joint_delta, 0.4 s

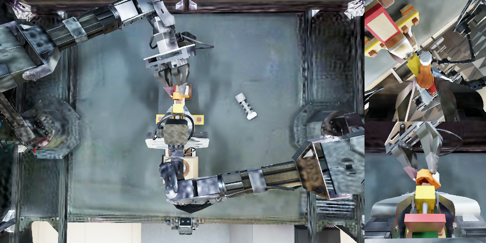R joints 15 34 -19 -59 95 112, 46 23 171, 88 1 -48, 1 -100 0, 27. L joints 39 33 -10 -62 98 -19, 103 26 172, -89 -27 -37, -2 -78 63, 25. Camera -1 1 700, 4 2 -100, 1 -100 -2

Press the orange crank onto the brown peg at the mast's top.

R500500500500500500473 L512512481500505495475
